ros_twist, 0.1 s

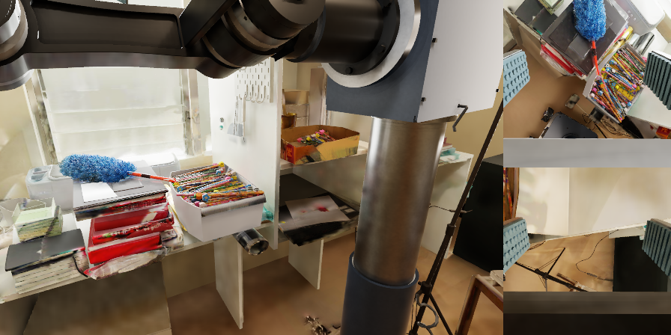R 324 -371 538, 34 -51 -79, -8 -85 51, 84. L 297 493 616, 55 -2 -84, 50 -79 34, 84. Camera -302 599 517, 78 -54 -33, -57 -82 0

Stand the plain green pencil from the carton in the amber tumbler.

right_twist: {linear: {x: 0.099, y: 0.180, z: -0.240}, angular: {x: -0.37, y: 0.11, z: 0.07}}
right_gripper: {position: 0.084}
left_twist: {linear: {x: 0.000, y: 0.000, z: 0.000}, angular: {x: 0.00, y: 0.00, z: 0.00}}
left_gripper: {position: 0.084}
